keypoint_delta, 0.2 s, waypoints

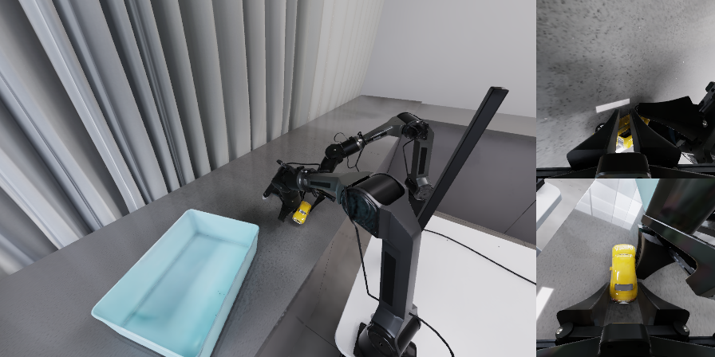R 142 509 580, -49 73 -48, -85 -29 44, 42. L 99 501 560, 25 88 41, 54 -48 69, 15. Camera 533, 0 55 83, 100 0 0

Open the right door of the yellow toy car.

R500499501494499503502501500 L503501498496503494508493510
